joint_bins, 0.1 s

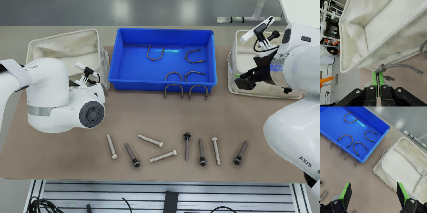R joints 14 -42 8 -151 -3 148 -12, 445 -233 291, 64 16 -75, 53 -80 28, 86. L joints -12 -16 -8 -152 78 134 -61, 485 372 107, 61 54 -58, -6 -70 -72, 5. Camera -1 0 853, 49 3 -87, 2 -100 -2

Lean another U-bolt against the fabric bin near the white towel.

128 128 128 128 128 128 128 255 128 130 128 128 129 128 126 1
